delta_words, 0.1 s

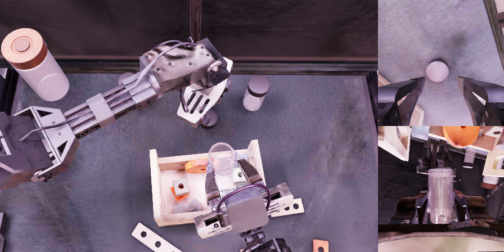R 54 571 161, -30 20 93, -93 16 -34, 35. L 43 709 313, 4 100 2, 50 -4 86, 52. Camera 752, 0 93 36, 100 0 0

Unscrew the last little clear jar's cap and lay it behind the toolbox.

R right 0 close 35 L right 2 up 2 near 1 tipaway 0 open 1
